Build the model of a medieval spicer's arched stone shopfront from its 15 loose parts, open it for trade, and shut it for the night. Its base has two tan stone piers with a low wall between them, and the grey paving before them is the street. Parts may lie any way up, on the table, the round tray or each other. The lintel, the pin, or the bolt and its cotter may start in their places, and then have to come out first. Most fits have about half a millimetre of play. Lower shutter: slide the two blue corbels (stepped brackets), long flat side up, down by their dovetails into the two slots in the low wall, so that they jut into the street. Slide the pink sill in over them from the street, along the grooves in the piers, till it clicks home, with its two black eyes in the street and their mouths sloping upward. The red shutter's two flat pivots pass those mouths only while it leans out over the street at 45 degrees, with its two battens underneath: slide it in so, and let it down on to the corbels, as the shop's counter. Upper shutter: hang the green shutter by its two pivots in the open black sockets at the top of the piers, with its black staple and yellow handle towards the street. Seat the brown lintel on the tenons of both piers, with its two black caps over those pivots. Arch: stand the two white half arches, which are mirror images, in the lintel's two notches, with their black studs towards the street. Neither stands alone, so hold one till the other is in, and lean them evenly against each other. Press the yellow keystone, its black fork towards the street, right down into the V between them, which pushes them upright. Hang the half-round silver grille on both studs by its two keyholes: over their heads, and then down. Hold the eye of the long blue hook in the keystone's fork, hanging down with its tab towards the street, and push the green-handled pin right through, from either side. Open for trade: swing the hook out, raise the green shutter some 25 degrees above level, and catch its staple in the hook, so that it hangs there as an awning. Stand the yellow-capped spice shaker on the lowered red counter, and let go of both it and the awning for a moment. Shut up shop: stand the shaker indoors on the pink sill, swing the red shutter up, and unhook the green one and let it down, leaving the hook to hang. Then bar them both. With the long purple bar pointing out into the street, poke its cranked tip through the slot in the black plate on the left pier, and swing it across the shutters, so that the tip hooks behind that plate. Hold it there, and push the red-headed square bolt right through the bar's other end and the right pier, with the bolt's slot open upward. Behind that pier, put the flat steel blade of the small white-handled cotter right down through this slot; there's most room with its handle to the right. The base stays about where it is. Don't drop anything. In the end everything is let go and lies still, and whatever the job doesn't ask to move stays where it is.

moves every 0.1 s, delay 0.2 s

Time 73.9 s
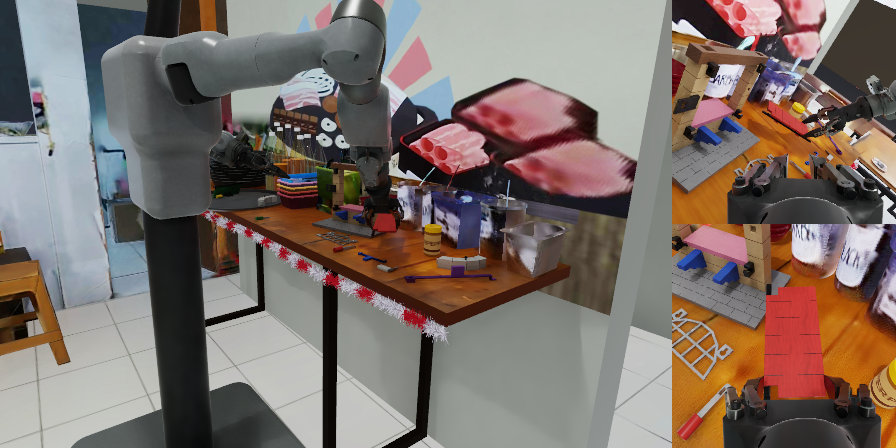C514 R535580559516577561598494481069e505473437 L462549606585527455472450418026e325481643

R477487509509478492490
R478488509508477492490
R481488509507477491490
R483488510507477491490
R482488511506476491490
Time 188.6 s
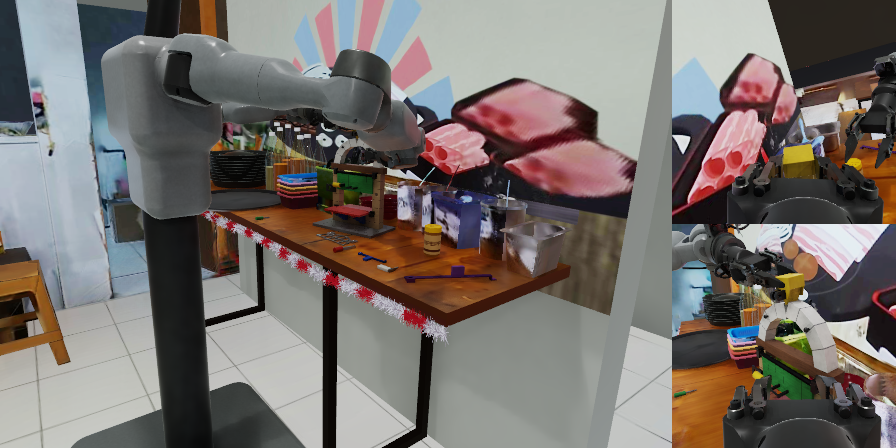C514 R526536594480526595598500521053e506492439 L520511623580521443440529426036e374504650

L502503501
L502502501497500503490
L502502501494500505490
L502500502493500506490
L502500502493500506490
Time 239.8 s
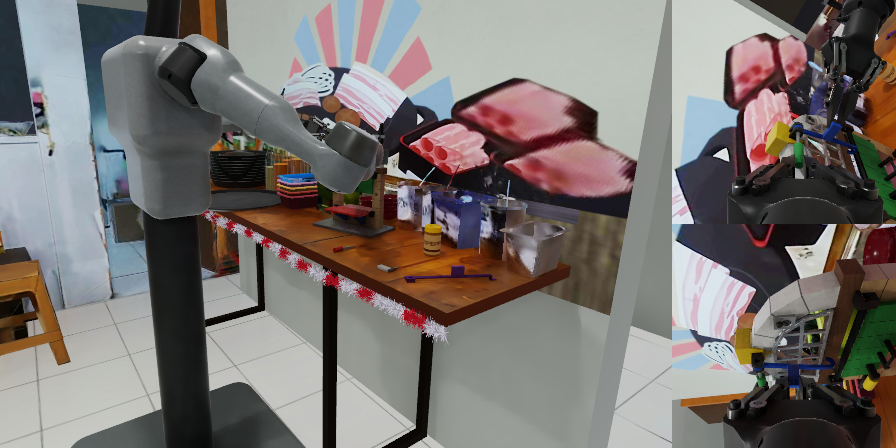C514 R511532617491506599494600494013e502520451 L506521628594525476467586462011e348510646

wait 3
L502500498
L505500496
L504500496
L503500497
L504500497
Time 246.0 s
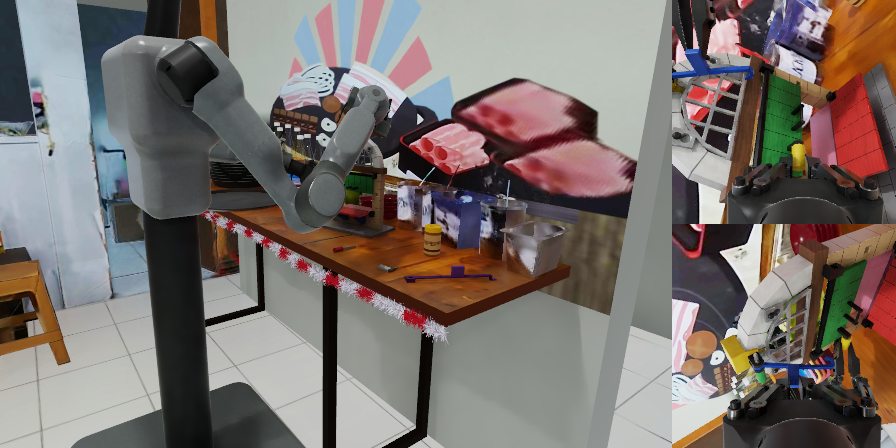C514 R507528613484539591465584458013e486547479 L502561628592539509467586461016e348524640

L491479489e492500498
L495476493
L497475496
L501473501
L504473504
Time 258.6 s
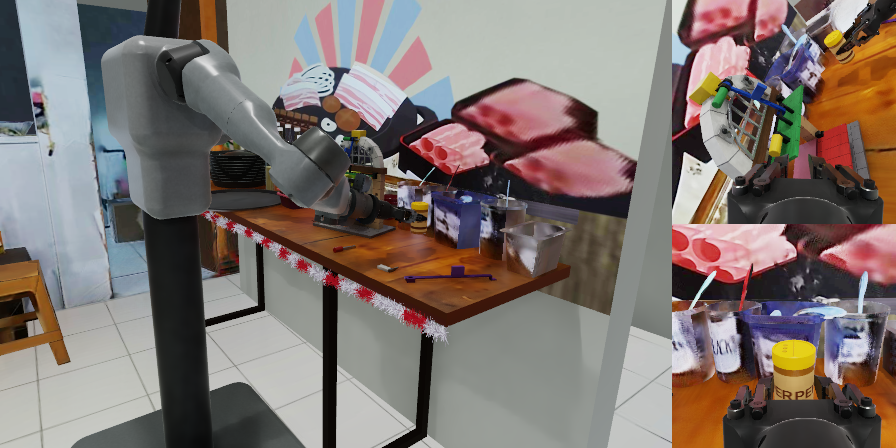C514 R554569556579526556558499418047e487522430 L488546622587545481455559433025e337525635

R441494533501494502490e503516518 L494525506481502509500
R445493541501493501490 L494529506480502510500
R449492545501494501490 L493534507479502511500
R454494550501494502490 L493536505481502512500
R458494555502493501490 L495533506484501511500
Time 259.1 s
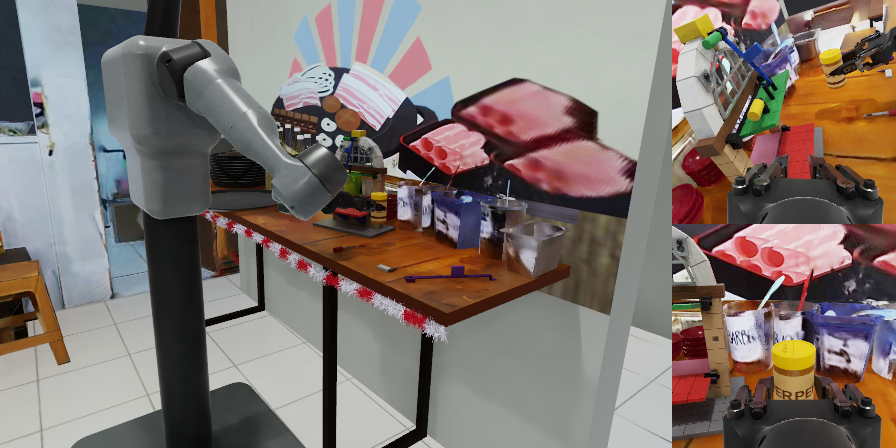C514 R531566569574527562564499424047e487529436 L484557622579548461445528422025e340528634

R468496553502494501490e504523545 L497526505488500509500
R474500550501495501490e505518545 L497524504491500508500
R481499546501495500490 L498513503495500504500
R485501542501496500490 L500505502
R490502537500497500490
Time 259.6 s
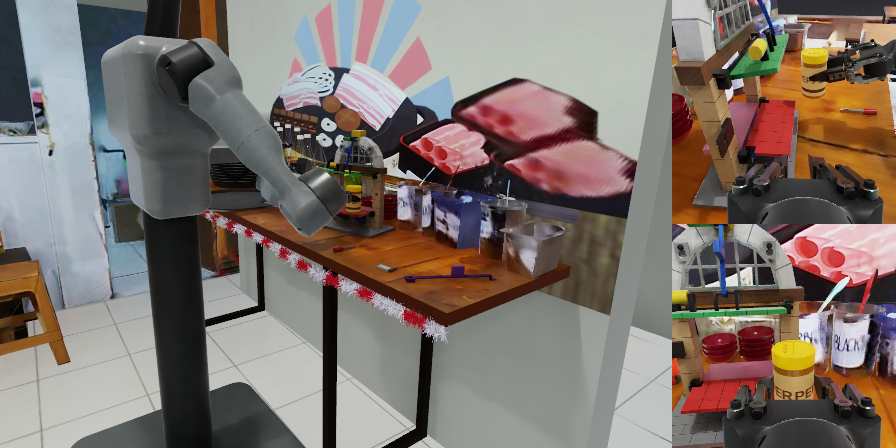C514 R515564593567527569571500430047e487541455 L482570623570549448440500420025e347532633

R491502535500497500490
R494502530500497501490
R497503527
R499502522501498500490
R499501518
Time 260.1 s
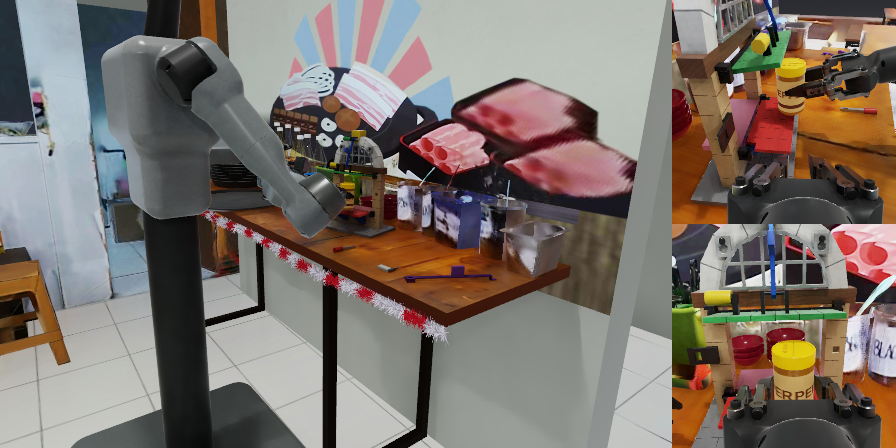C514 R511565609564528572575501433047e487545469 L482571623570549448441500420025e347532633

R499502509
R498501504
R498501502
R498501502
R498501501
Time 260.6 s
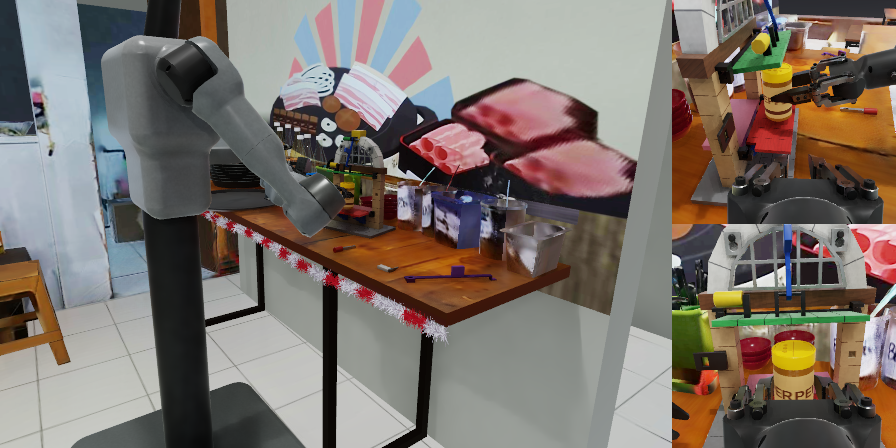C514 R511566615563527573575501434047e487546473 L482571623570549448441499420025e347532633

R498501501
R499501501
R499501501
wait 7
R501501503
R502503506
R502504504
R501503502
R500503500
R499503500
R499503500500500500520
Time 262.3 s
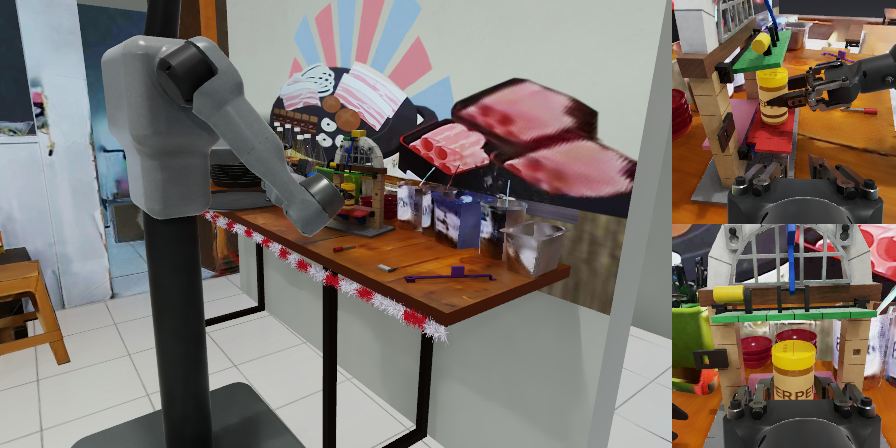C514 R512567616563527573576501434047e487546475 L482571623570549448441499420025e347532633

R499502500500500500520
R499502499500500500517
R499503499499500500505
R499503499
R499503499
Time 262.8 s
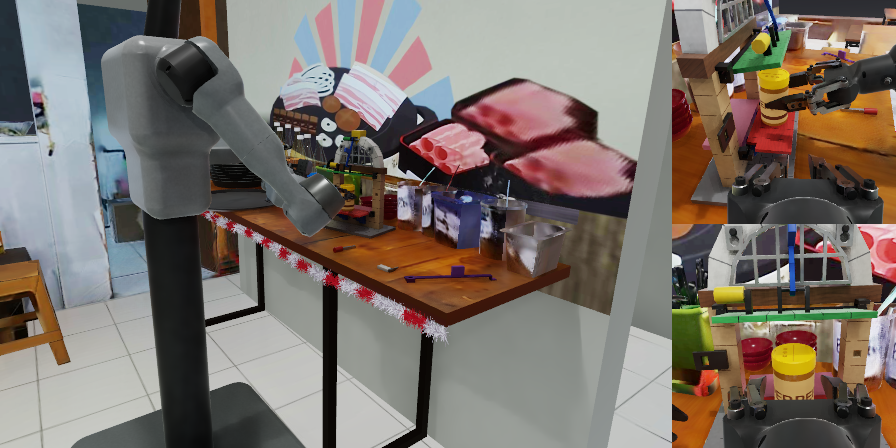C514 R512567617563526573576501434065e487546475 L482571623570549448441499420025e347532633

R499502499
R495500494
R491499490
R490499489
R494502493
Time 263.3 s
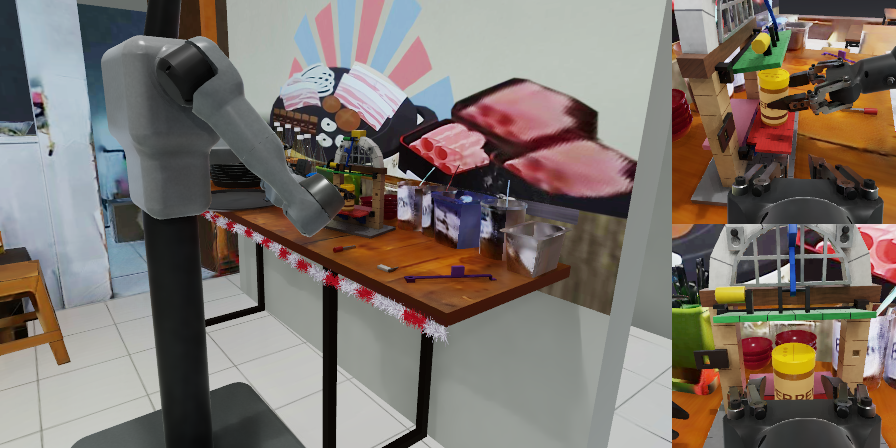C514 R511567616563526573575501434065e487546474 L482571623570549448441499420025e347532633

R495501494
R495501493
R495501493
R495501493
R495501493
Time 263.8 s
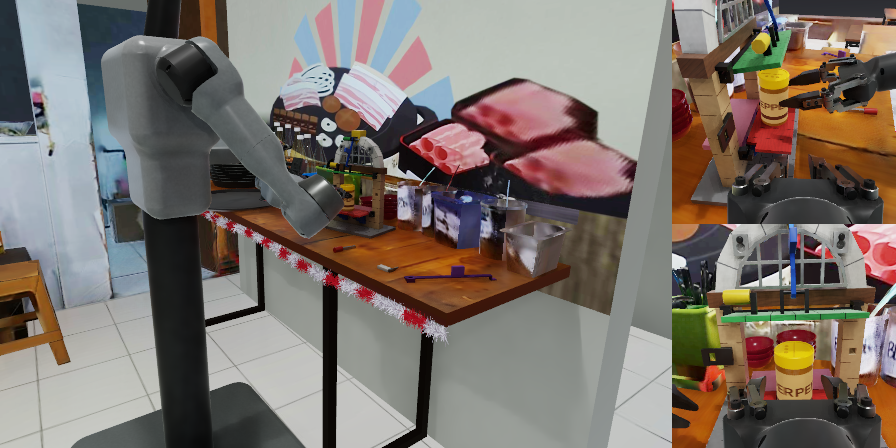C514 R508566613563526573576501435065e486546472 L482571623570549448441499420025e347532633

R495501494
R496502494
R498502496
R499502498
R499502498
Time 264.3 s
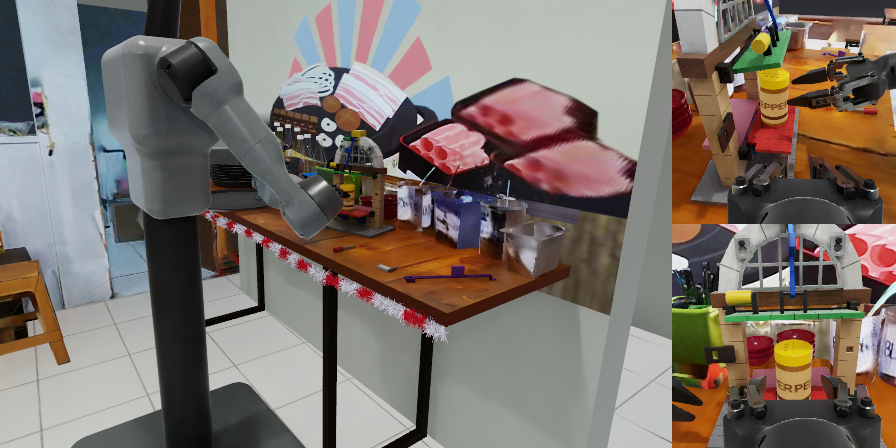C514 R506565611563526573576501435065e486546470 L482571623570549448441499420025e347532633

R499502498
R499502499
R499502499
R499502498
R499502499
R499502499
R500503499
R500503499
R499502499
R499502499
R499502499
R499502499
R499502499
R499502499
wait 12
R505502505500499500500
R509503510501498499500
R513501511
R512500509
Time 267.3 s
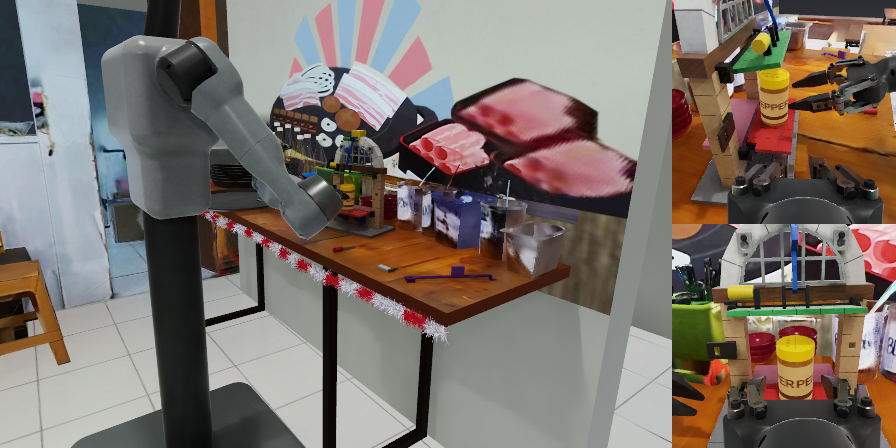C514 R506566611562527574576501436065e486546470 L482571623570549448441499420025e347532633

R508499507
R506498506
R506499506
R506499507
R506499506
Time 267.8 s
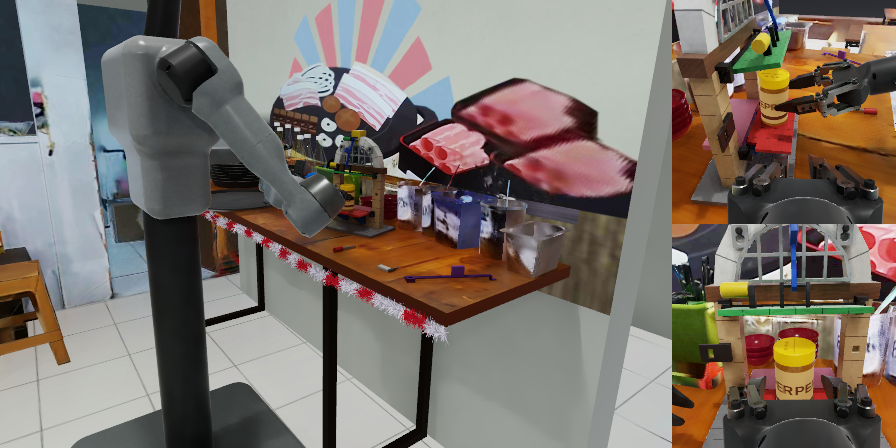C514 R510568615562526574577500436065e487546472 L482571623570549448441499420025e347532633

R505498505
R505498504
R505498504
R504498503500500500466
R503498502500500500466
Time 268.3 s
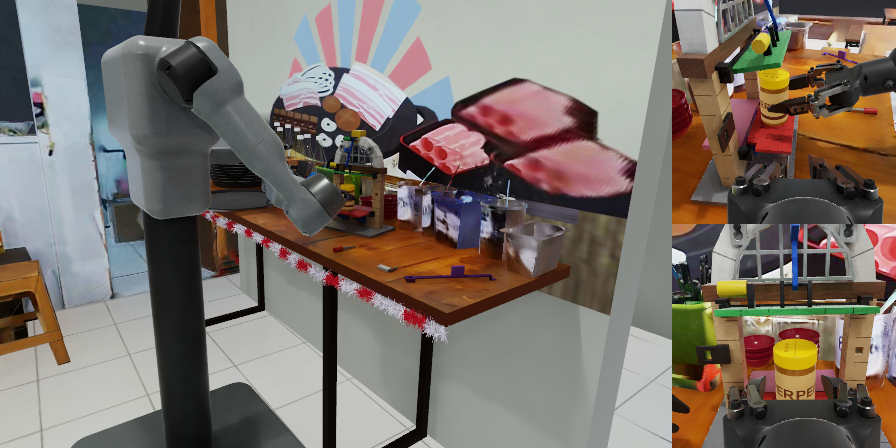C514 R511568617562526574577500436065e487546474 L482571623570549448441499420025e347532633

R502497502501500499475
R502497501501500499485
R501498501500500500485
R501498501500499500485
R501497501
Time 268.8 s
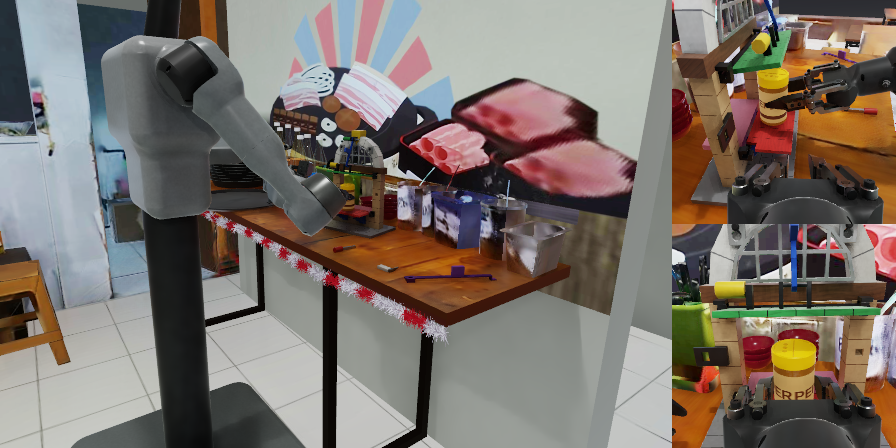C514 R512568617562526574577500436047e487546474 L482571623570549448441499420025e347532633

R502497501
R502497501
R502497501
R502497501
R502497501
R502498500
hold
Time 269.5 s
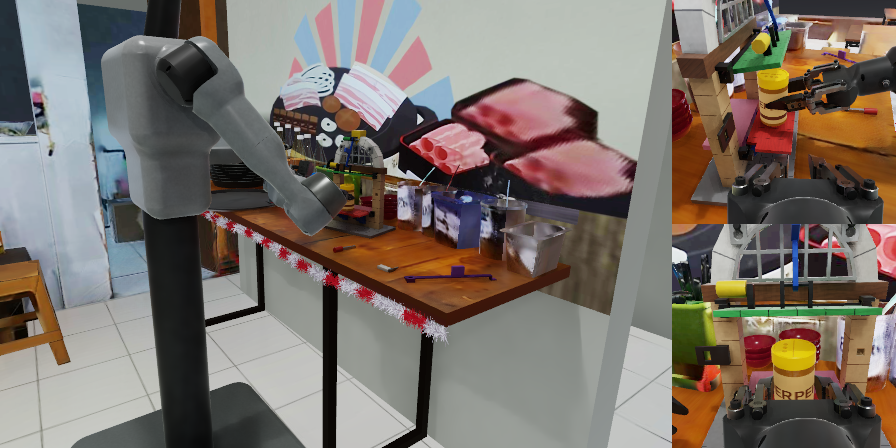C514 R512568617561526575577500437047e488545474 L482571623570549448441499420025e347532633

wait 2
R504495505
R508492509
R515493518
R518497522
R513498516
R510499513
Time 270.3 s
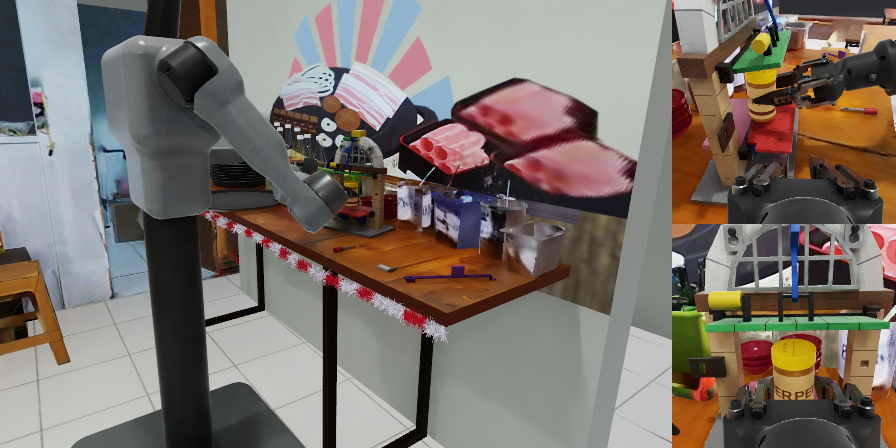C514 R516566622561526575578500437047e489545477 L482571623570549448441499420025e347532633

R510500514
R511499513
R509498511
R505500507
R504502506
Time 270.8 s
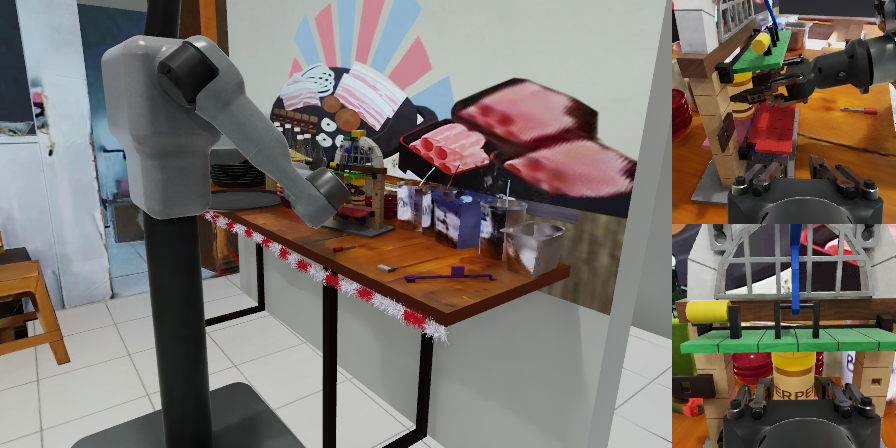C514 R522566628561526575577500437047e490544483 L482571623570549448441499420025e347532633

R503503505
R503503505
R503503505
R502503505
R501503503
